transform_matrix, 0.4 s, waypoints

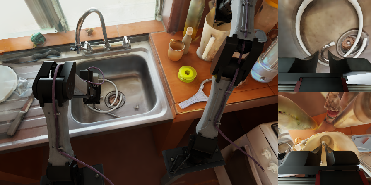R 490 -460 373, 59 -16 -79, -28 -96 -1, 12. L 409 152 17, 45 -10 -89, -20 -98 0, 35. Camera -116 13 907, 51 -11 -85, -20 -98 0
right matrix: 0.755 -0.276 0.595 0.490 -0.222 -0.961 -0.165 -0.460 0.617 -0.007 -0.787 0.373; gripper: 0.012
left matrix: 0.871 -0.205 0.447 0.409 -0.181 -0.979 -0.096 0.152 0.457 0.003 -0.889 0.017; gripper: 0.035

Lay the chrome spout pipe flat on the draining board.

right matrix: 0.756 -0.269 0.597 0.492 -0.216 -0.963 -0.161 -0.460 0.618 -0.008 -0.786 0.373; gripper: 0.000
left matrix: 0.878 -0.202 0.434 0.406 -0.182 -0.979 -0.088 0.155 0.443 -0.002 -0.896 0.012; gripper: 0.034
